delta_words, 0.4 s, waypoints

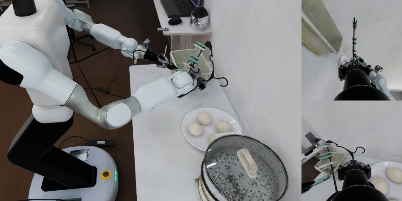R 300 786 982, 58 49 65, 56 35 -76, 6. L 138 753 1053, 87 23 -43, 7 -93 -37, 13. Camera 974, 0 69 73, 100 0 0

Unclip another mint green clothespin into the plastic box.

R right 0 tipaway 0 close 6 L right 1 down 17 away 47 tipaway 0 close 13
